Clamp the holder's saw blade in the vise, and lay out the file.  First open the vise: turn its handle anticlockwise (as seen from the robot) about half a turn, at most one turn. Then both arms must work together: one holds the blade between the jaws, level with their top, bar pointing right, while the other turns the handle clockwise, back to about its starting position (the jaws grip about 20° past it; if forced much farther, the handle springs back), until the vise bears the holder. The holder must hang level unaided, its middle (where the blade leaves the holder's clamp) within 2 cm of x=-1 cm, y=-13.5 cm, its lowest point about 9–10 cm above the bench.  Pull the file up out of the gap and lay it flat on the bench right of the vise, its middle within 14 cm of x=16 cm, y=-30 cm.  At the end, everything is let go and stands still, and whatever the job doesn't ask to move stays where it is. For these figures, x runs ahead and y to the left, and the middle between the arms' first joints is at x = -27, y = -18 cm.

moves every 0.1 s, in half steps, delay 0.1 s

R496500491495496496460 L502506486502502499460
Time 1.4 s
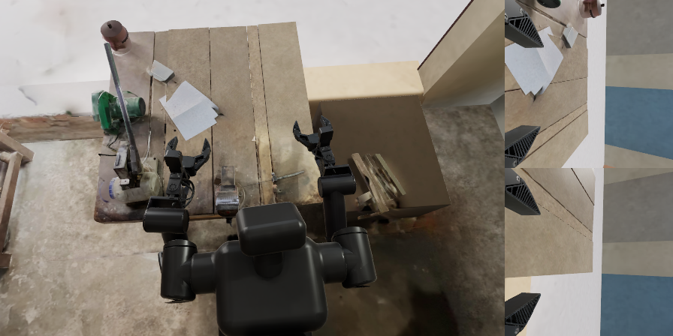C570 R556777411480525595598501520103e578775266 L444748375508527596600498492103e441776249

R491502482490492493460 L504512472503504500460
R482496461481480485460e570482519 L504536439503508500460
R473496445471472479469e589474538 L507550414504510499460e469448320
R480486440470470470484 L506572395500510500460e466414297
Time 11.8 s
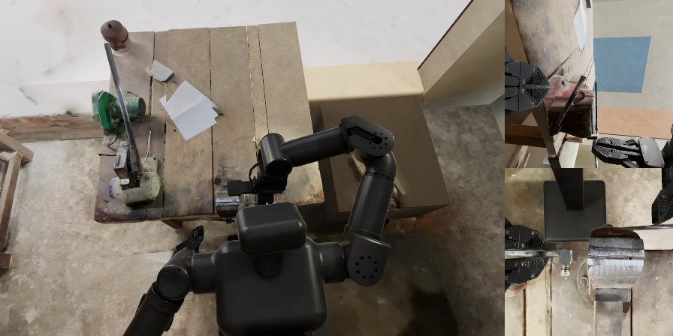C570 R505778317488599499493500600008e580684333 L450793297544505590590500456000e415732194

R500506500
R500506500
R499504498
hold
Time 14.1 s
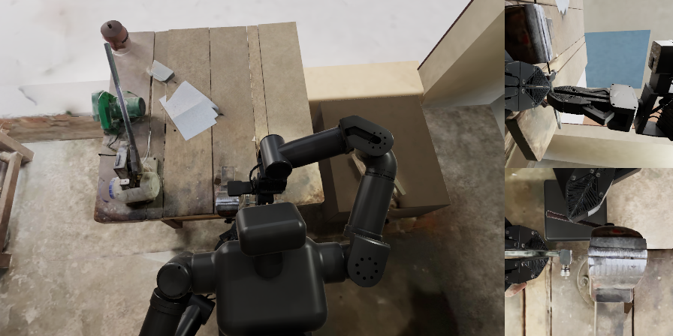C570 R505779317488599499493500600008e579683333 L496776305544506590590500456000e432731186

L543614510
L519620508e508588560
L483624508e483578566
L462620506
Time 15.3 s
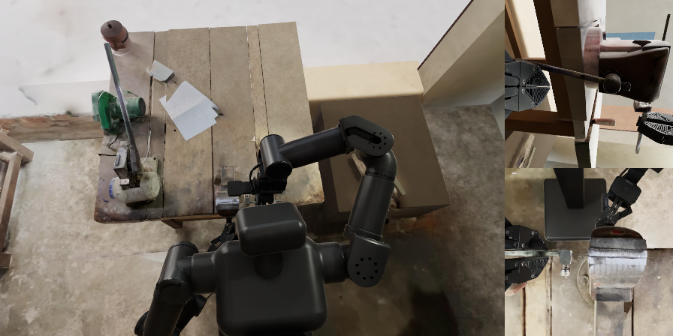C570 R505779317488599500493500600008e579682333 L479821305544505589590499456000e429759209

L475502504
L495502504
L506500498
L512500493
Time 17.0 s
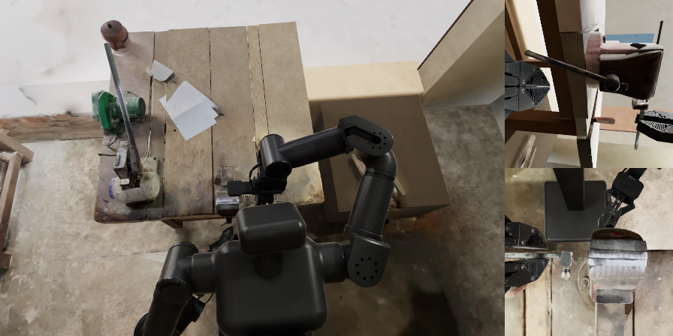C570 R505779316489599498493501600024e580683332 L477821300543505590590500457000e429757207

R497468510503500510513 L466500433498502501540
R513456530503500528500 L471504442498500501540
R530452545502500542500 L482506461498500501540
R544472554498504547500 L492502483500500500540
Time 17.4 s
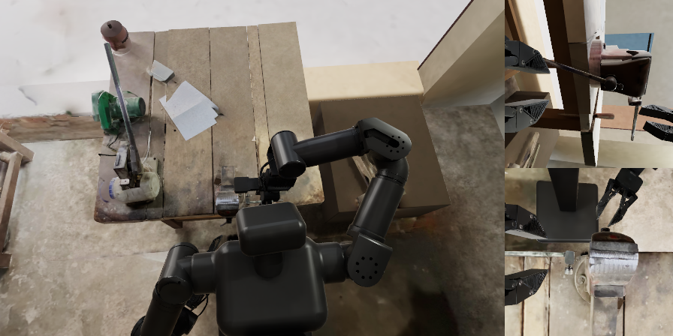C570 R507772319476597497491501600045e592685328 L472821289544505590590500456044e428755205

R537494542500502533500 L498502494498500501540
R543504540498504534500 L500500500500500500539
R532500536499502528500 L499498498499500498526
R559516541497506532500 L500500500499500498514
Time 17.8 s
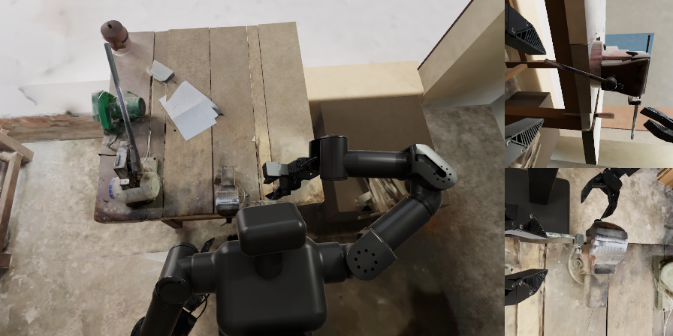C570 R514770328450587495491501600045e622698311 L471821287544505590590500456094e428755205

R560518555499500551500
R571552544492506552500
R551554521493506530500
R548568511493506528500
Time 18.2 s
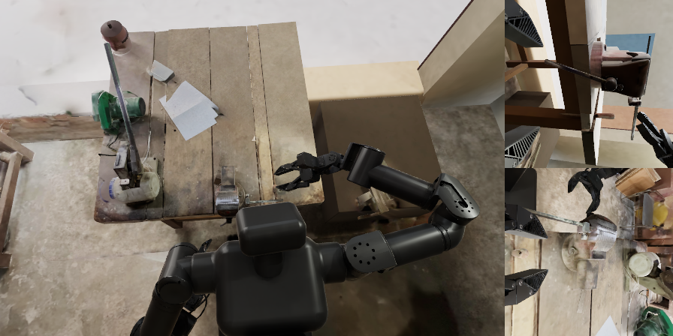C570 R523773336425566494491499600045e636706289 L471821287544505590590500456104e428755205

R527542512500502523500
R541578504494504525500
R532578503499500541500
R539592495493502528500
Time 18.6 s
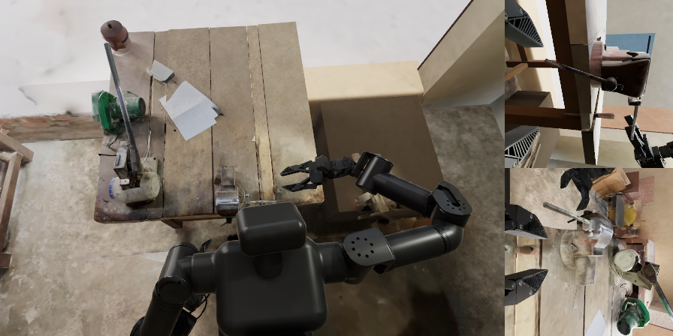C570 R528781338411545494492497600045e636711287 L471821287544505590590500456104e428755205

R526568491494500515500
R508528497498498507500
R505518496
R502506499
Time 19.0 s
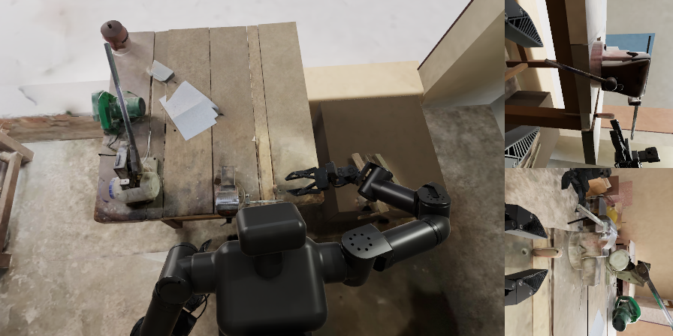C570 R533791338406534492492500600045e633719291 L471821287544505590590500456104e428755205

R502504499
hold
R502504499
R502504499
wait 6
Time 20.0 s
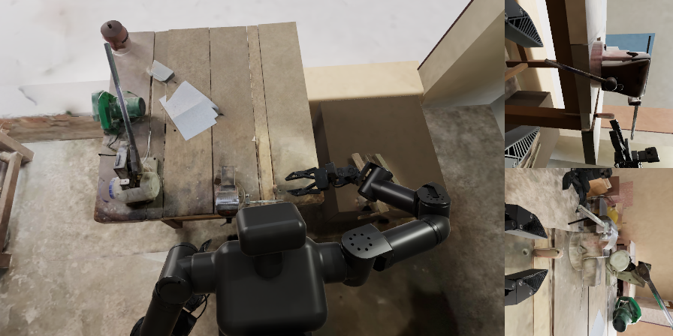C570 R533791338406534492492500600045e632719291 L471821287544505590590500456104e428755205

hold
R487506500
R473512498
R455520494
R446524491
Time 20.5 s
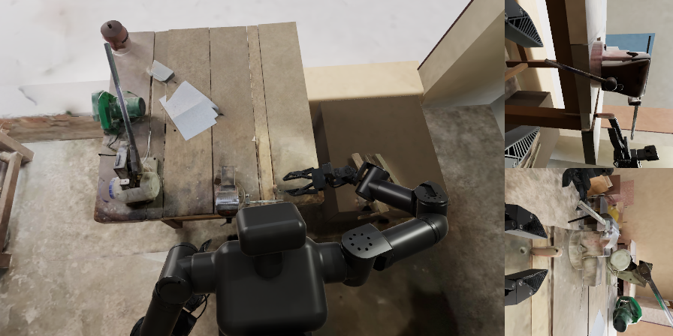C570 R529793338406535493492500600045e631720293 L471821287544505590590500456104e428755205

R451520492
R464516492
R482510496500500500460
R495506496500500500460
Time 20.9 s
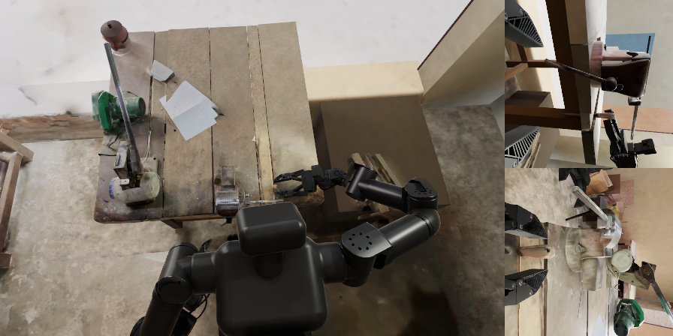C570 R521796337406534493492500600040e628724297 L471821287544505590590500456104e428755205

R500502500500500500465
R500500500500500500481
R500500500500500500481
R500500500500500500481
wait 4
R500486500
R500470500
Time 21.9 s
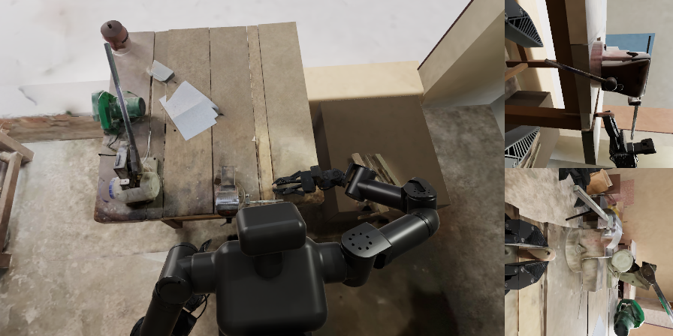C570 R520797337406534493492500600019e628723297 L471821287544505590590500456104e428755205

R501432502
R500406503
R499380508
R499368506
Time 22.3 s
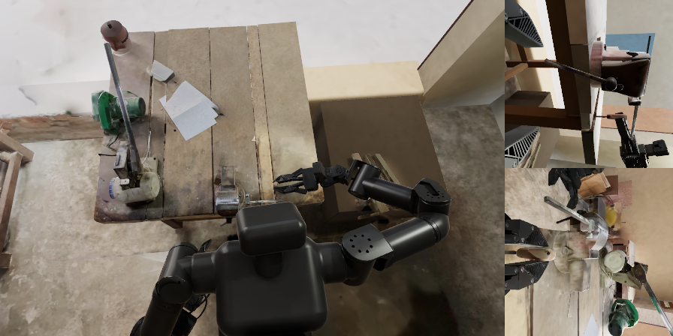C570 R520783336407535492492501600020e632717292 L471821287544505590590500456104e428755205

R499366508504500499490
R499372508
R502422519507492477490
R503474528509486456490
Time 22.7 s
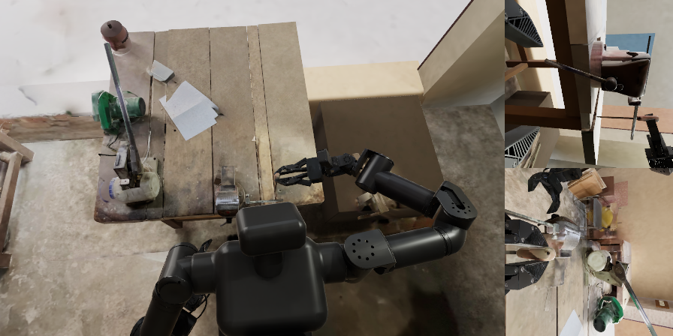C570 R521761337408539491491502600020e636707286 L471821287544505590590500456104e428755205

R498490534512484450490
R497500532514484452490
R497512532514484452490e458494577
R500524533514482452490e447498583
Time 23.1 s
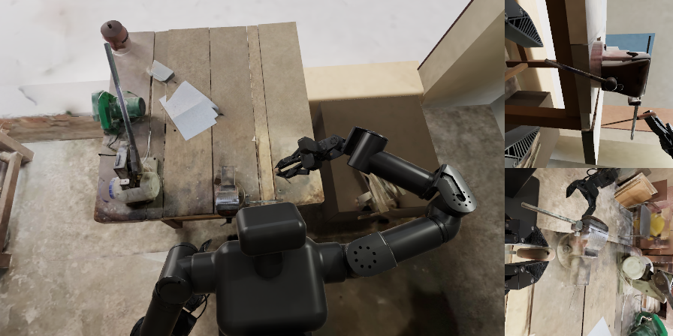C570 R523763343430570486481501598020e631702297 L471821287544505590590500456104e428755205

R496536528513484455490
R499546528515484453490
R499554526516484452490
R501562527517484449490
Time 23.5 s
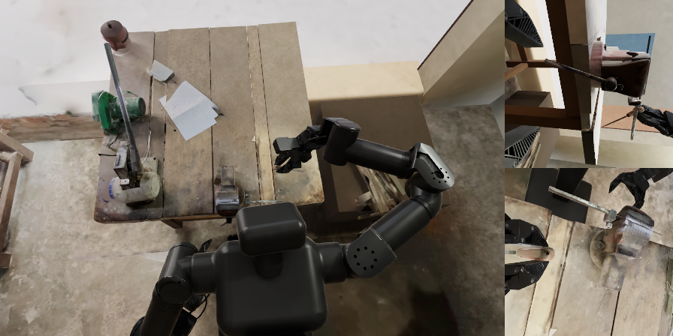C570 R524772349461591489470499595020e619701314 L471821287544505590590500456104e428755205

R501568524517484449490
R502570526518484451490
R505574524519486455490
R505576524518486458490e394510543
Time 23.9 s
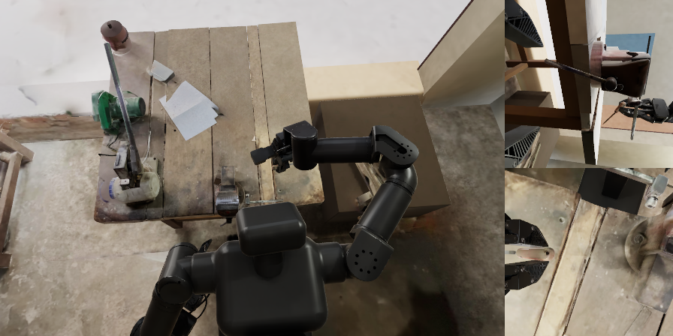C570 R524786356496600500460499592020e599697328 L471821287544505590590500456104e428755205

R505562516513490467490
R503550508509492476490
R504540512510494480490
R503536510508494481490
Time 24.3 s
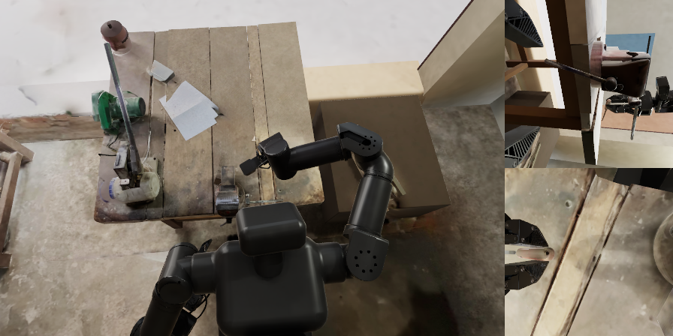C570 R525798360518598510453499588020e582699334 L471821287544505590590500456104e428755205

R503530508506496485490
R502526506506496488490
R502514503502498493490
R503504500
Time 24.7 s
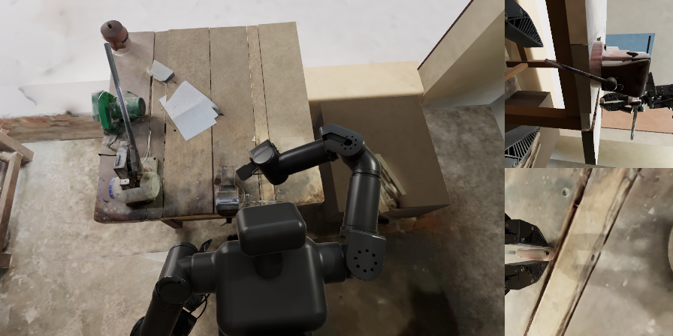C570 R525804361527595516450500587020e573701336 L471821287544505590590500456104e428755205

hold
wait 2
R501500502502502499540
R501498502502500499540
R499498498500500500540
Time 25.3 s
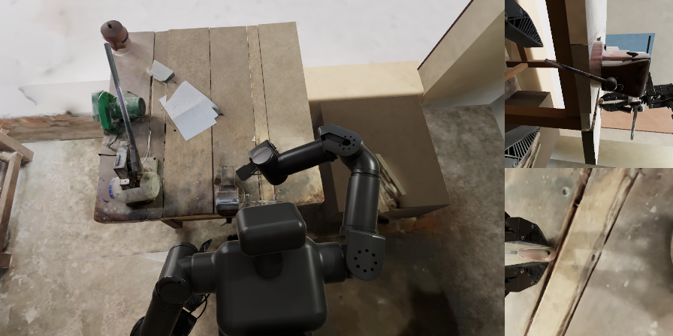C570 R526804361528595516451500587033e573701336 L471821287544505590590500456104e428755205

R499496498500500500540
R499482498500500500540
R499470498500500500536
R507440502496500508522
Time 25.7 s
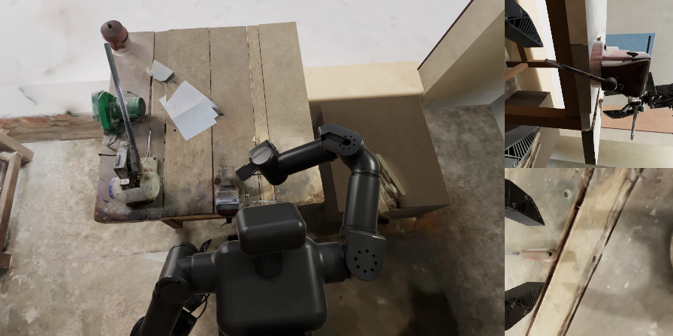C570 R526802361528595516450500587087e574699335 L471821287544505590590500456104e428755205

R518416504494500515510
R531408511491502522500
R536416505488500527500
R530440507493502520500
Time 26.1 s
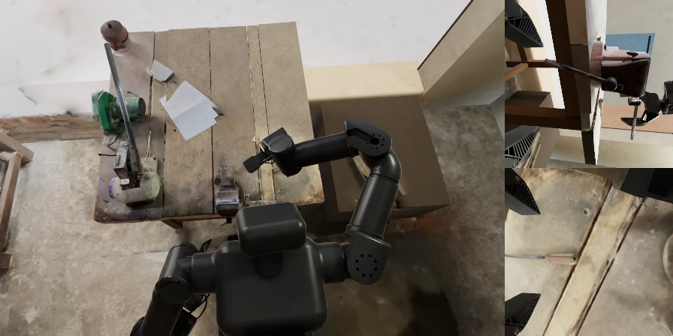C570 R530787361517598509450501587104e587691332 L471821287544505590590500456104e428755205

R519460505496502511500
R506482498496500505500
R501492502
hold
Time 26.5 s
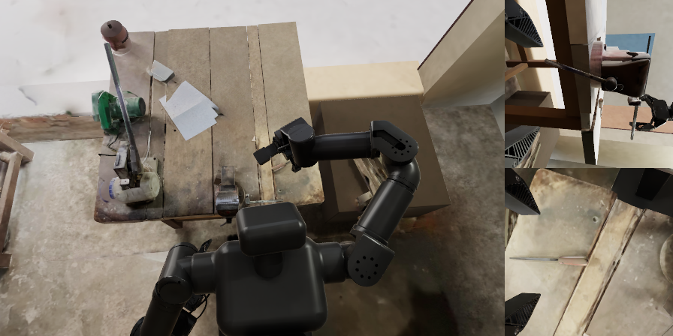C570 R534781362510599505451500587104e598688328 L471821287544505590590500456104e428755205

R497498500
R497498500
hold
hold
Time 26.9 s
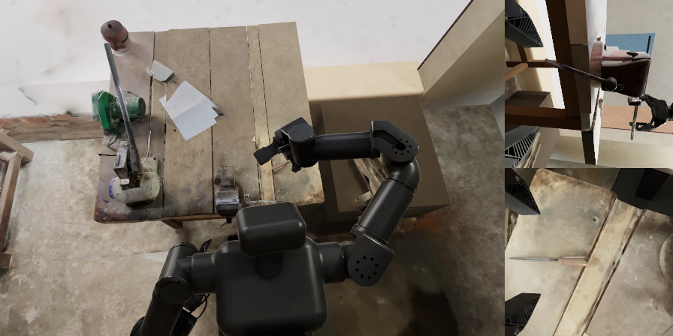C570 R534781362510599505451500587104e599688327 L471821287544505590590500456104e428755205

hold
hold
hold
hold
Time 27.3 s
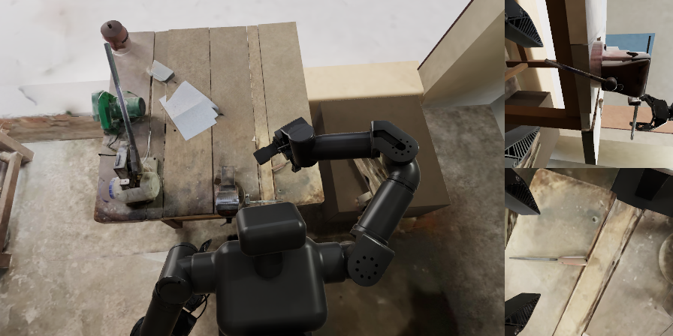C570 R534781362509599505451500587104e599688327 L471821287544505590590500456104e428755205

hold
hold
hold
hold
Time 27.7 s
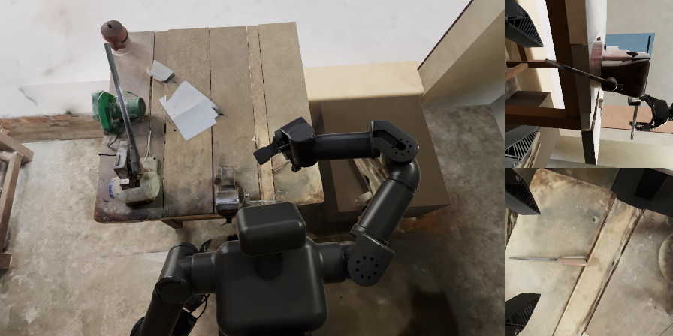C570 R534781362509599505451500587103e599688327 L471821287544505590590500456104e428755205

done
